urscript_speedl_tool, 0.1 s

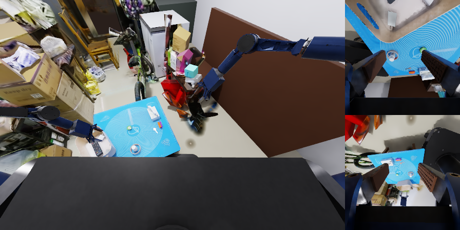R 157 506 457, -39 92 -1, 25 9 -96, 58. L -495 728 294, 33 94 7, -24 1 97, 68. Base. Camera 947, 1 84 54, 100 -1 0

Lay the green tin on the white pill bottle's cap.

speedl(in_tool([0.000, 0.000, 0.000, 0.00, 0.00, 0.00]), a=5) # right
rq_move(56) # right
speedl(in_tool([0.016, 0.077, 0.061, -0.03, 0.01, -0.05]), a=5) # left
rq_move(21) # left
set_base([0.000, 0.000, 0.00])
